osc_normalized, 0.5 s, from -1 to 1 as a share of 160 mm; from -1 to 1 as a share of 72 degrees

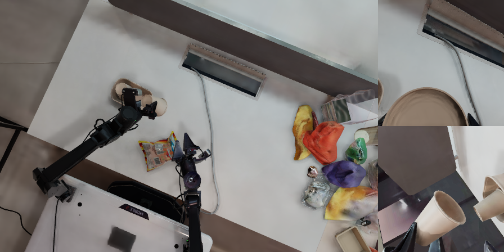R 403 -79 210, 79 58 -22, -42 23 -88, 87. L 484 91 239, 74 -22 -64, 16 -86 48, 56. Camera 359 -126 1520, 8 3 -100, 39 -92 0

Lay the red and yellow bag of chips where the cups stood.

[-0.335, 0.038, -0.089, -0.337, 0.223, 0.143, -1.00, 0.091, 0.367, -0.192, 0.310, 0.018, -0.007, -0.04]
